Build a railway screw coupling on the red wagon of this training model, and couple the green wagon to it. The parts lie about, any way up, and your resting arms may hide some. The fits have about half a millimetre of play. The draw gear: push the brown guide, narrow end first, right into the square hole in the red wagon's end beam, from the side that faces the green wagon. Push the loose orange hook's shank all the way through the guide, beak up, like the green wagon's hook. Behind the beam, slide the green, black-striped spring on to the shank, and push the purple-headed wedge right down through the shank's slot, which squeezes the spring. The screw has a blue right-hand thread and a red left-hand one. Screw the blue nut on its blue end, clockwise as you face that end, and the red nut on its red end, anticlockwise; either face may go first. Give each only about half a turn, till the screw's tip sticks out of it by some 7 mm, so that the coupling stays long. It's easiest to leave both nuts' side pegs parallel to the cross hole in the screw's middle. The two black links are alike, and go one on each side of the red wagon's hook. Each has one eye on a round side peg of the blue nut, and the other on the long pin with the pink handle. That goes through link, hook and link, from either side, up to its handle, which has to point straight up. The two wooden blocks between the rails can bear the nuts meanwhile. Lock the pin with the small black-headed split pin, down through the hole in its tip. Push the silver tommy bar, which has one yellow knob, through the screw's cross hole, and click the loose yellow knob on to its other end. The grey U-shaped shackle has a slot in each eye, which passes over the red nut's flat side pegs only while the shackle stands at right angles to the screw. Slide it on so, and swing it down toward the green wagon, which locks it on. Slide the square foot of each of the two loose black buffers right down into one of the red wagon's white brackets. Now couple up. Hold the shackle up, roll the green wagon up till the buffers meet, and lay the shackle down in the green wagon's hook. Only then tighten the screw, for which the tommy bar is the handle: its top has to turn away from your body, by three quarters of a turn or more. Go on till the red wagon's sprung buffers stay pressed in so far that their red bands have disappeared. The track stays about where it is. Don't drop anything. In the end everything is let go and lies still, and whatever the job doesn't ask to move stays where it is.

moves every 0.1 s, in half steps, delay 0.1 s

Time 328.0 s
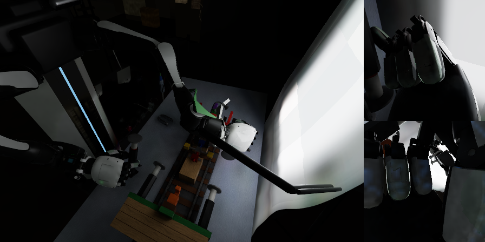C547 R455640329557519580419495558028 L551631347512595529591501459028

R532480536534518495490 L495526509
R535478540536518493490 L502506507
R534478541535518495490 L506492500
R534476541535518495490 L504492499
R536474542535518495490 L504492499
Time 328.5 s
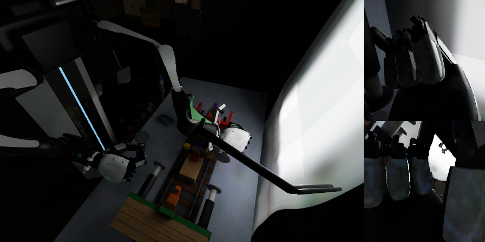C547 R462637335572495569432476569028 L550636348512595530591502458028

R538476543534518495490 L504494499
R538476543534518493490 L504494501
R538476543536518493490
R538478543535518495490
R540478543534518495490
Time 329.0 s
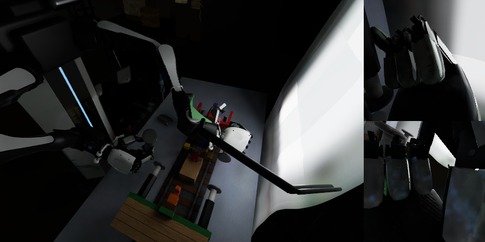C547 R469634342582479553444458571028 L550635348513594530591501458028

R539476545534518495490
R539476545535518495490
R539476545535518495490
R541476546534518495490
R539478545533518497490
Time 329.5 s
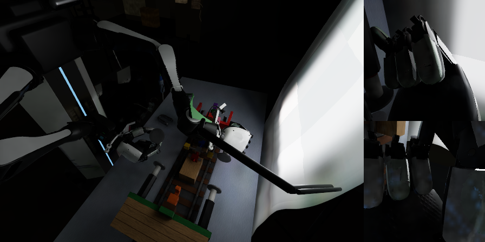C547 R477632349590467528457438566028 L550635348513594530591501458028

R539478547533516497490
R539478545533516497490
R539478545532518498490
R538480543532518498490
R538478543532518498490
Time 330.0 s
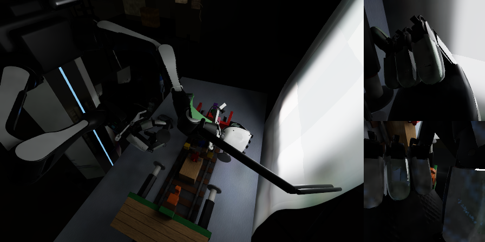C547 R486630357594466499471419551028 L550635348513594530591501458028

R536480542532518500490
R537482540530518500490
R535482540530518500490
R534484537531518502490
R533486535530518504490
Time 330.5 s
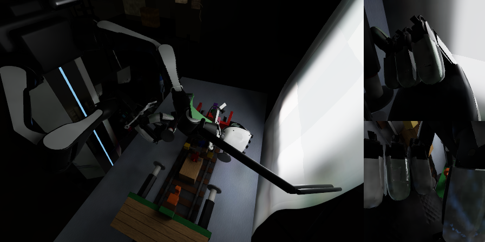C547 R492629363593475472484406531028 L550635348513594530591501458028

R531486532528520503490
R528488529528520503490
R526490528530518506490
R522496522529520508490
R520496515526522509490
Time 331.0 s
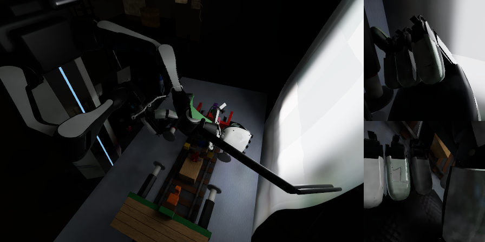C547 R497631368586494450497400508028 L550635348513594530591501458028

R516500510516512503490
R514500507507504498490
R508506501
R504510499503502499490
R504512501
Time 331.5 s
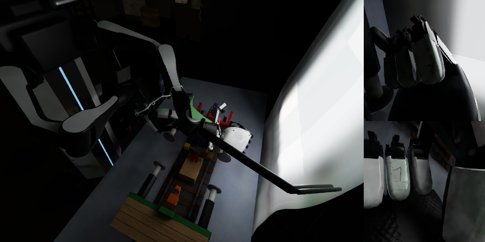C547 R498633369583501444501400500028 L550635348513594530591501458028

R504508501
R504502501
R504496499
R506492500
R506492500
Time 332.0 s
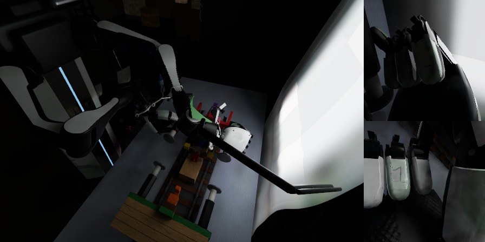C547 R498635369583501444501400500028 L550635348513594530591501458028

R506492500
R504494499
R502496501
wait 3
L500504500
L501506503
L503508503503500499490
L503510503
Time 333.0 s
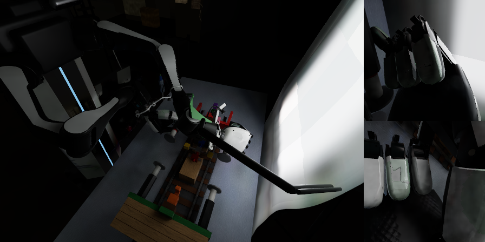C547 R499634370583500444500400500028 L551636348513594530591501458028

L501508503
L499508502
L498504499
L498504499
hold
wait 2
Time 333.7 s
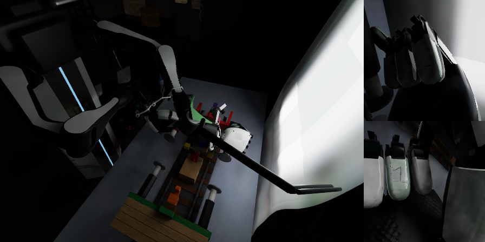C547 R499634370583500444500400500028 L551637349514594531591501458028

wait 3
L501504498501498498490
L501508498
L498510499
L498510499
L500508500
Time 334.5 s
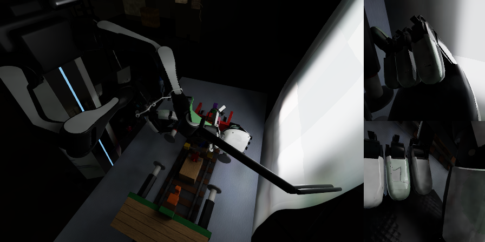C547 R499634370583500444500400500028 L551638349514594532591500459028

L500506500
L500506500
L500508500
L500508500
L498510499
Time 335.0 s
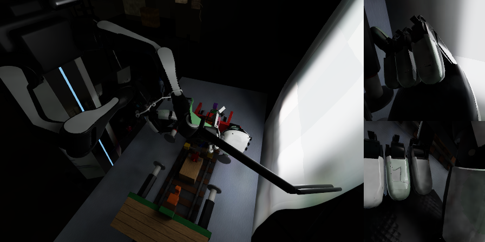C547 R499634370583500444500400500028 L551640349514594532591500459028

L498506499
hold
hold
hold
L500508500
L500514500
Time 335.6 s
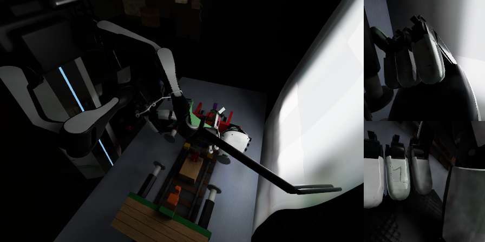C547 R499634370583500444500400500028 L551641349514594532591500459028

L498512499
L498512499
L498514499
L498512499
L498512499
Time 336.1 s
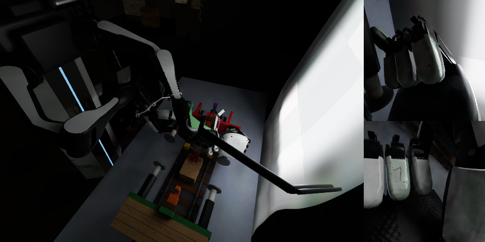C547 R499634370583500444500400500028 L551644349514594532591500459028

L498514499
L498514499
L498508499
L498506499
L498506499
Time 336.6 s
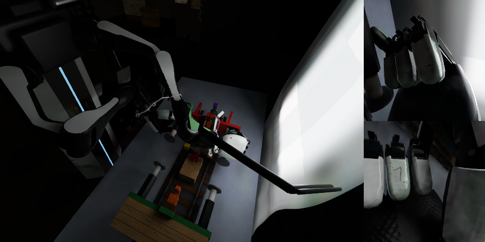C547 R499634370583500444500400500028 L551645349515593532591500459028

L498506499
L498506499
L498504499
L500504500
hold
L500508500
L500514500
L500516500
L499520497
L499526497
L499526497
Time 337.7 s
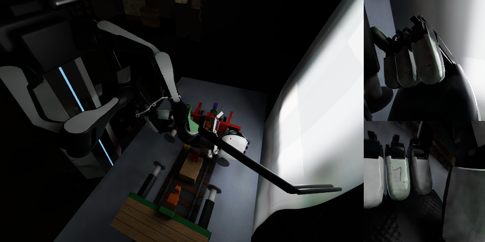C547 R499634370583500444500400500028 L551645349516593533592498461028

L499526497498504506490
L499524497496504505490
L499524497496506505490
L499524497496506505490
L499524497498506506490
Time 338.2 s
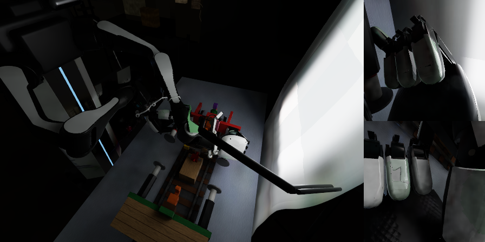C547 R499634370583500444500400500028 L551645349516593533592498461028

L499524497498506506490
L499526497498504506490
L499524497498504506490
L499524497498506506490
L499524497498506506490
